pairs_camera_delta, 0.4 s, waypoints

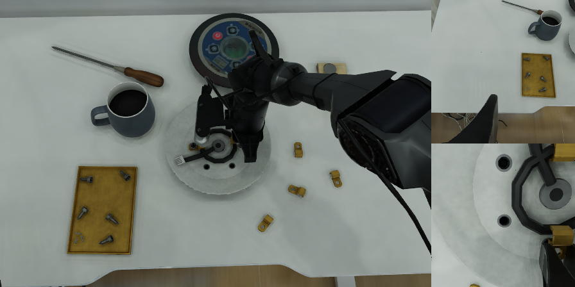R 53 -9 888, -2 40 91, -5 -91 40, 14. L -284 150 485, -3 -42 91, 100 -4 2, 100. Camera 863, 2 -41 -91

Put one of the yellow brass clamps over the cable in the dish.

R: position x=+2 y=+4 z=+5 rotation rx=-0.4 ry=-0.2 rz=-0.8 grip=-14 | L: position x=+0 y=+0 z=+0
